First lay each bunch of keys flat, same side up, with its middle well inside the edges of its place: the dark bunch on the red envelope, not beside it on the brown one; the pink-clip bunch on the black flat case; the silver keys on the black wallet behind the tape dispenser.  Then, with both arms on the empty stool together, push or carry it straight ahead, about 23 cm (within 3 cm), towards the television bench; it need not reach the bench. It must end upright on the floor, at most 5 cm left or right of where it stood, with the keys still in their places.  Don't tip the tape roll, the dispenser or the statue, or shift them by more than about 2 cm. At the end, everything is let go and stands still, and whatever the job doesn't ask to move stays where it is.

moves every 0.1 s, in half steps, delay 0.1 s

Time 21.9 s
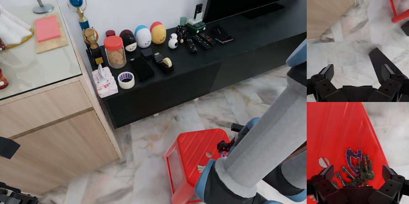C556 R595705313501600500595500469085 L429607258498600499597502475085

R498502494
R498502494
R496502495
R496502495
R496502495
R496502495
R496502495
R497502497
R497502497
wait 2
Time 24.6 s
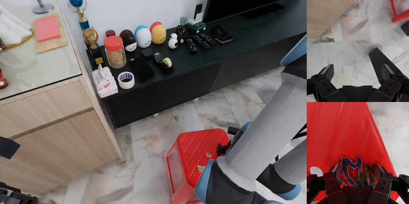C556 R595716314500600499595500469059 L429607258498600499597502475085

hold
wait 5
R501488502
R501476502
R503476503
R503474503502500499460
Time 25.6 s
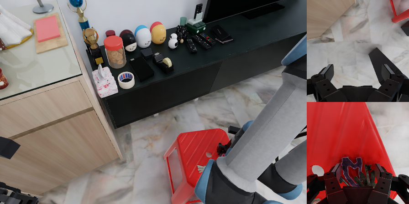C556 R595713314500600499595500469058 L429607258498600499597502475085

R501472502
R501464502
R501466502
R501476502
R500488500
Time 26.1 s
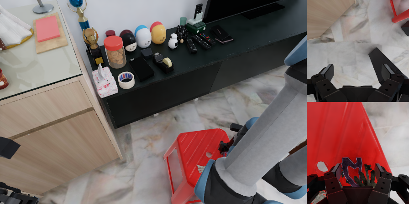C556 R596707315500600500595500469058 L429607258498600499597502475085

hold
hold
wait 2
R502498506
R503500519500498500490
R504500539498496501490
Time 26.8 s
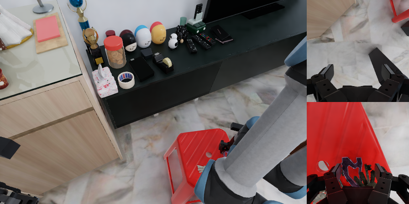C556 R596706315500600500595500469058 L429607258498600499597502475085

R504500560498492501490
R504496581498490501490
R497490600500488500490
R489478618500486500490
R477466634500484500490
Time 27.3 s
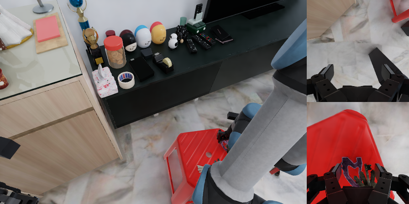C556 R596705331499600499597500476058 L429607258498600499597502475085

R462452645498484501490
R443436651498484501490
R422418651498482501490
R400400648500480500490
R380382639499480498490
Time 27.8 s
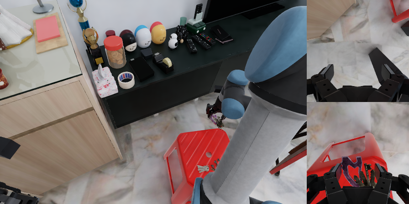C556 R584692363499600497599501489058 L429607258498600499597502475085

R361366624497480500490
R347354604497480500490
R336346582498480501490
R333342558500482500490
R335342535499482498490
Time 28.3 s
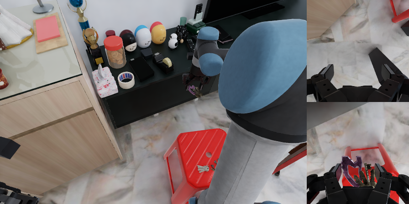C556 R551662387500600494600501504058 L429607258498600499597502475085

R342346513499484498490
R353354495499484498490
R369366481500488500490
R390382474500488500490
R413404473500492500490
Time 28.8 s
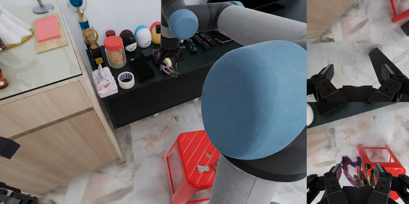C556 R517630388501600493599500516058 L429607258498600499597502475085

R435428477500492500490
R460454484
R482476494
R496490498
R498494501
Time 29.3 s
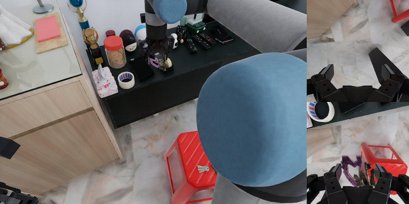C556 R506618384502600492598500521058 L429607258498600499597502475085

hold
hold
R493504517
R479520555503504500490
R456550608504508499490
R437586653506512500490
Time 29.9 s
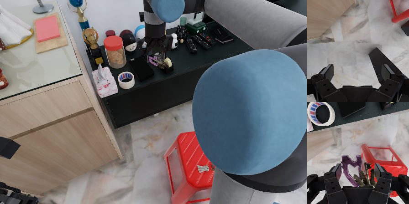C556 R504620390502600494598500519058 L429607258498600499597502475085

R424620675506514500490
R421646677507514502490
R421660659507514502490
R430660633507514502490
R445638595504512502490
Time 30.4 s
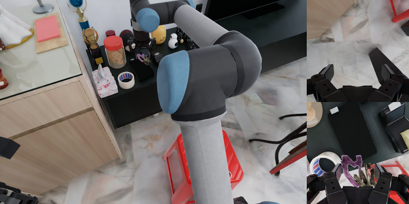C556 R488648426500600499600500509058 L429607258498600499597502475085

R466596559503508500490
R484546524
R495516507
R498506501
R498506501
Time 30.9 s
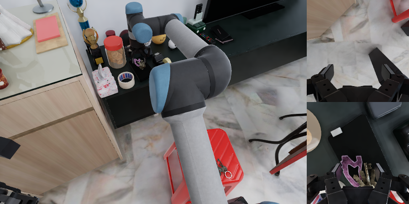C556 R482663436500600500600500504058 L429607258498600499597502475085

hold
hold
R501510507
R503520513
R504528517
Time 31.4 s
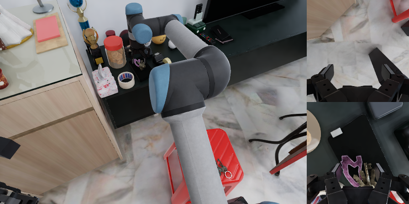C556 R482665437500600500600500504058 L429607258498600499597502475085

R507528518498502501490
R506518513
R505516506
R503520500
R503518500
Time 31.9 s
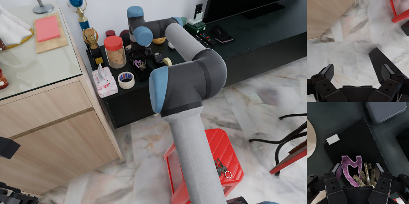C556 R482669440500600500600500503058 L429607258498600499597502475085

R503512500
R504506499
R503506500500500500517
R503506500500500500517
R503502500500500500517
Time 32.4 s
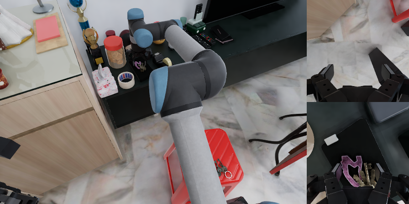C556 R482671440499600500600501503060 L429607258498600499597502475085

R504502499499500498512
R504502499
R504502499
hold
hold
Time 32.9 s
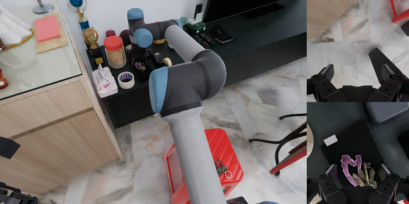C556 R483671440500600500600500503075 L429607258498600499597502475085

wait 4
R500488500
R500476500
R500464500
R500460500
R500456503
R500456503
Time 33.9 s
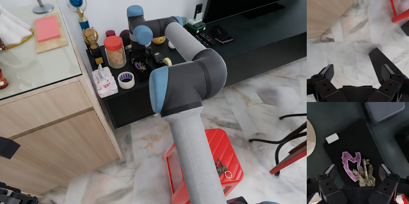C556 R483667439500600499600500503075 L429607258498600499597502475085

R500462503
R500474503
R500484503
R500488503
R500490503
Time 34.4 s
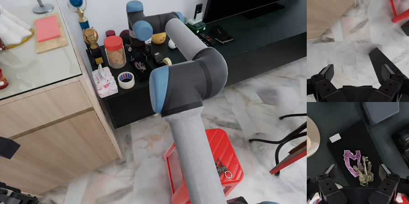C556 R483663439500600499600500503075 L429607258498600499597502475085

R500490503
R500490503
R500494500
R501492502
R501492502
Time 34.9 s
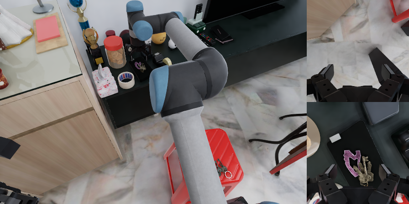C556 R483663439500600499600500503075 L429607258498600499597502475085

R500490503
R498490501
R498490501
R498492501
R500492503
R500490497503502500500
R502490487502508499500
R503486470502516496500
R506482455499524493500
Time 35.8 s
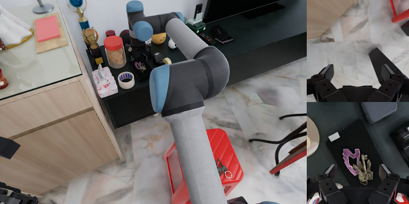C556 R483663438501600500600499500075 L429607258498600499597502475085

R510480435502530490500
R515478420501536489500
R521478402505540488500
R526478390505544488500
R531482377508546485500
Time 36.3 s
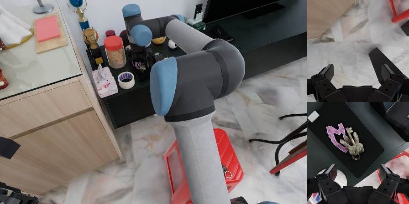C556 R487660421509600499596491474075 L429607258498600499597502475085

R536484368508546485500
R542490363508546485500
R545492360509544486500
R546496364511542488500
R547498371512538487500
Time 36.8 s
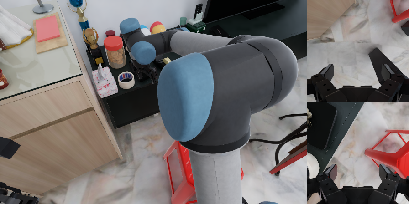C556 R497658391521598499579483442075 L429607258498600499597502475085

R545500384512532489500
R538502403511526491500
R528502425508520493500
R517500456505514496500
R507498481503506500500
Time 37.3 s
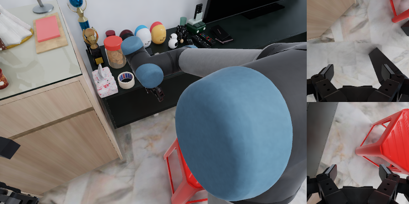C556 R506659368528596501563482424075 L429607258498600499597502475085

R500496494
hold
hold
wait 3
R506508498502502499500
R526532490502512496500
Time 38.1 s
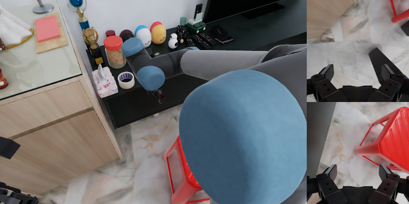C556 R506659366528596501562483423075 L429607258498600499597502475085

R556566475503524495500
R584598456505536490500
R608620435508546488500
R625630412510554484500
R635630387511558485500
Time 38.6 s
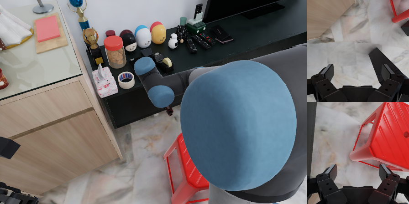C556 R522676357534594498541484410075 L429607258498600499597502475085

R640620365511560482500
R635602348513560481500
R626582340514558480500
R612560339513554481500
R594540349512548484500
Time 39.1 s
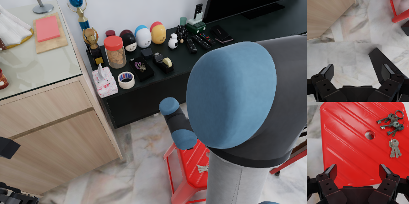C556 R552699325544589490494492401075 L429607258498600499597502475085

R576524368509542486500
R553512396508532488500
R531506436503520492500
R515502471502508496500
R505502493
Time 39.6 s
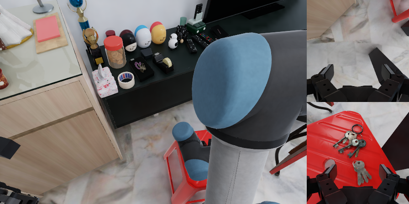C556 R565703301549586484468500405075 L429607258498600499597502475085

hold
hold
hold
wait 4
R507512499500500500470
R513522497500498500470
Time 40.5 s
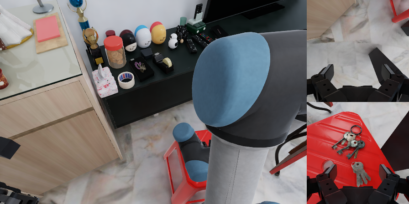C556 R565704301549586484468500405074 L429607258498600499597502475085

R519528494500498500471
R518528493500498500485
R514522495
R507524496
R502524499
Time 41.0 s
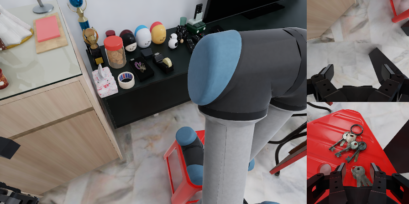C556 R569709300549586484468500405044 L429607258498600499597502475085

R500524497
R500516500
R500510500
R498504501500500500478
R500502500500500500478
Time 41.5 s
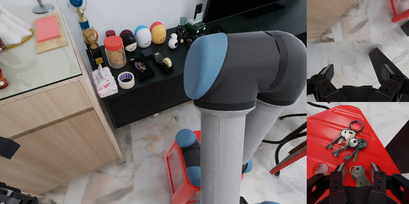C556 R569713300549586484468500405043 L429607258498600499597502475085

R500500503500500500479
R500500503500500500494
R498500501500500500495
R498500501500500500495
R498500501500500500495
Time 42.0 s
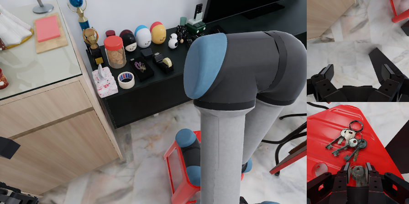C556 R569714300549586483468500405027 L429607258498600499597502475085

hold
hold
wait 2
R498486501
R498474501
R498476501
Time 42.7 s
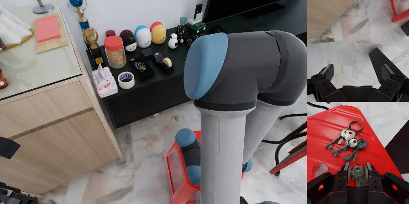C556 R569712300549585483468499405027 L429607258498600499597502475085

R500476500501500502473
R500474500
R500464500
R499466498
R499476498
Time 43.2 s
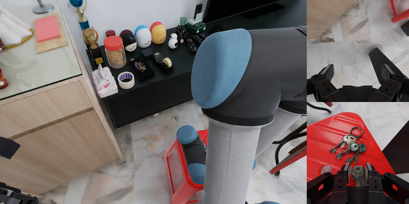C556 R569706300549586483468500405027 L429607258498600499597502475085

R499488498
hold
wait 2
R496498511500496500490
R489498539500490503490
R476496582501480507490
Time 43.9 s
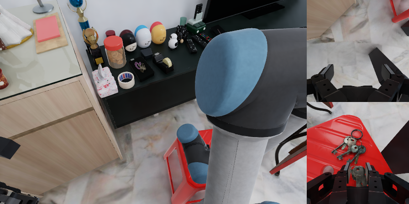C556 R569704301549586484469500405027 L429607258498600499597502475085

R462490624501472510490
R445480659501462513490
R430462688502454514490
R415440707503446516490
R403414717503442513490
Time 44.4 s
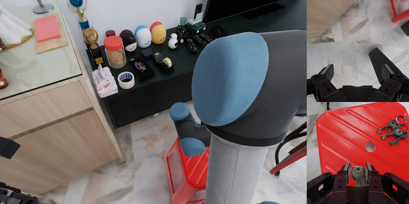C556 R558700333543590497496498400027 L429607258498600499597502475085

R390388718505438512490
R382364709506436510490
R378344691506434510490
R375330670507436508490
R379322645508438503490
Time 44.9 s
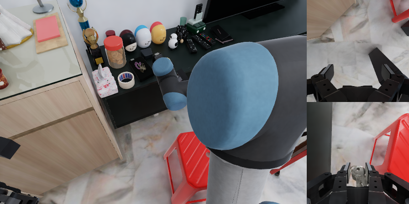C556 R533672379531593519543503410027 L429607258498600499597502475085

R387322617510444502490
R403334590510450502490
R417356567508458501490
R439388545507468499490
R461428526504480499490
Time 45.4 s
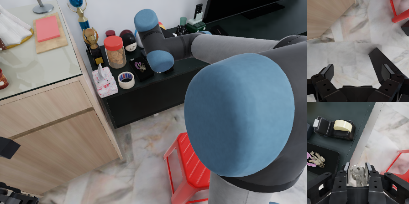C556 R510636402519592535575509434027 L429607258498600499597502475085

R482466510503492500490
R494488502
R497494500
R500494500
R500496500
R500496500
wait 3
R495500512500496500490
R486508544500488500490
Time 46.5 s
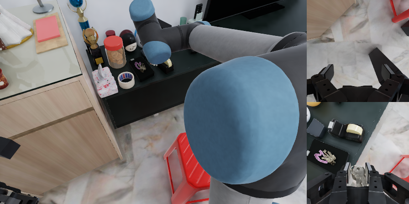C556 R507630405517591537579510439027 L429607258498600499597502475085

R472520590500478497490
R461538632503468495490
R455554661505460493490
R454572675506454492490
R455584677506452489490
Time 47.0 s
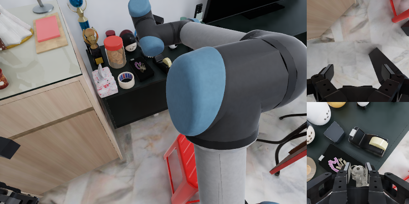C556 R499636429511590542590508458027 L429607258498600499597502475085

R462594666508452488490
R469598647508456488490
R477592620508462491490
R485578590506470492490
R493554553503482495490
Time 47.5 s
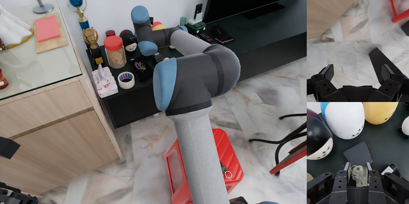C556 R491655462503586550600502492027 L429607258498600499597502475085

R500530524502492496490
R501514507
R501508502
R501508502
R500510500
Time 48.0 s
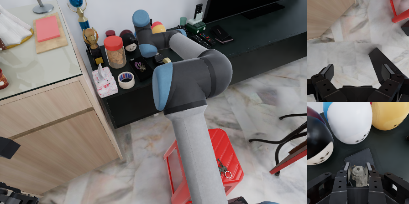C556 R491659467502585552600500497027 L429607258498600499597502475085

R500510500
R500506500
hold
hold
R501508510
R501514520498502501490
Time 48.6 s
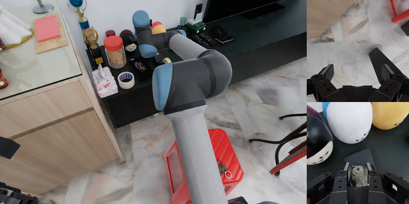C556 R491660467502586552600500497027 L429607258498600499597502475085

R502518530
R502518530500504500490
R504518529
R504518529500504500490
R502518527
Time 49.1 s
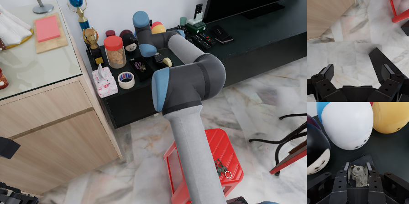C556 R491663473503586552600500495027 L429607258498600499597502475085

R502522517
R502526506
R503520500
R501514502
R501508502500502500517
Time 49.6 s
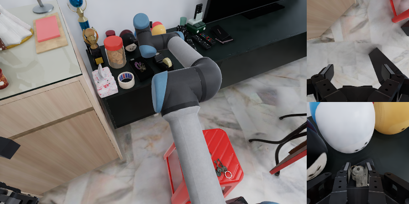C556 R491667476503586552600500495027 L429607258498600499597502475085

R503504500500502500517
R502502499500502500517
R500502500500500500511
hold
hold
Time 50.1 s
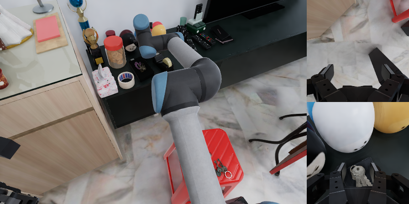C556 R491668476503586551600500494043 L429607258498600499597502475085

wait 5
R500488497500500500523
R500476494500500500523
R499466493500500500522
R499462493500500500510
R498460491
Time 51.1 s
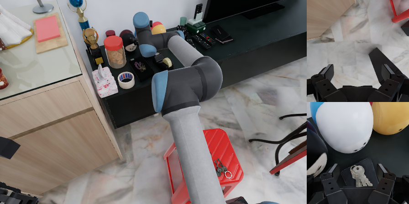C556 R491665475503586551600500494066 L429607258498600499597502475085

R498460491
R498466491
R499478496
R499486496
R499490498
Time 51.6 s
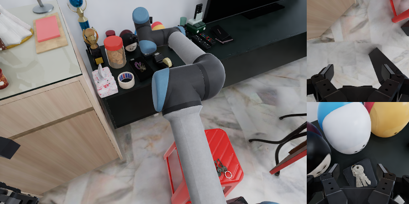C556 R491660474503586551600500494066 L429607258498600499597502475085

R499492498
R499492498
R499494498
R499494498
R499492498
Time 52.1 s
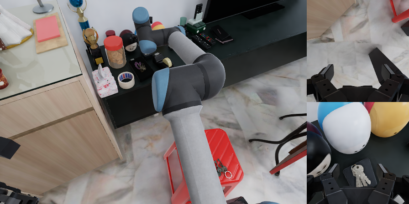C556 R491660474503586551600500494066 L429607258498600499597502475085

R499494498
R499492498
R497492500
R499492498
R499492498
R499494498
R498492501
R500492500
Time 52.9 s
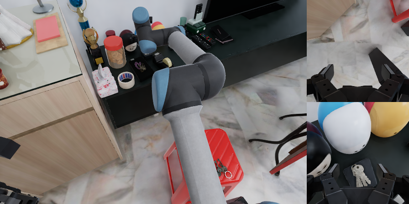C556 R491659474503586551600500494066 L429607258498600499597502475085

R499496498
hold
R499494498
R500494500
R506492495498504501500
R523478480495514504500
